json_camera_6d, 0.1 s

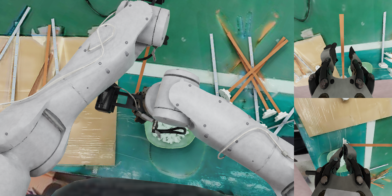R -28 22 939, -36 9 93, 24 -95 18, 0. L 10 -157 983, 8 -3 100, 97 24 -7, 33. Camera 1017, 0 -26 -96
{"right": {"position": [-0.028, 0.022, 0.939], "rotation": [-0.901, -0.287, -0.326, 0.237, -0.954, 0.184], "gripper": 0.000}, "left": {"position": [0.010, -0.157, 0.983], "rotation": [0.237, -0.970, -0.048, 0.969, 0.240, -0.066], "gripper": 0.033}}

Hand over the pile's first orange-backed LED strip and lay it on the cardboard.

{"right": {"position": [-0.028, 0.022, 0.939], "rotation": [-0.901, -0.286, -0.325, 0.237, -0.954, 0.183], "gripper": 0.000}, "left": {"position": [0.010, -0.156, 0.991], "rotation": [0.234, -0.971, -0.044, 0.969, 0.236, -0.069], "gripper": 0.032}}
